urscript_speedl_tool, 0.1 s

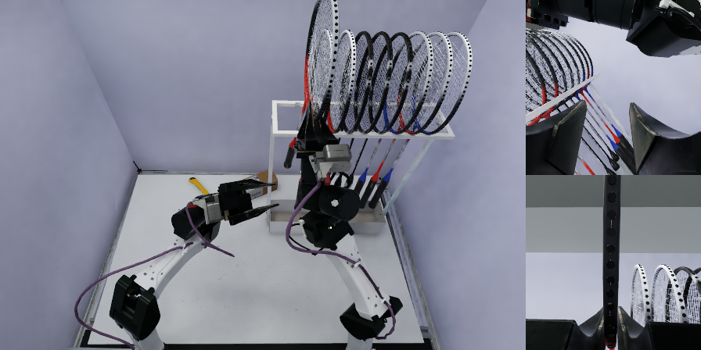R 107 394 485, -4 -78 62, 100 -1 4, 7. L 29 595 410, 80 -55 -21, 20 59 -78, 44. Camera 1129, 1 78 62, 100 -2 0

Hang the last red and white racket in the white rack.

speedl(in_tool([-0.132, -0.044, -0.025, 0.05, -0.30, -0.11]), a=5) # right
rq_move(255) # right
speedl(in_tool([0.000, 0.000, 0.000, 0.00, 0.00, 0.00]), a=5) # left
rq_move(138) # left
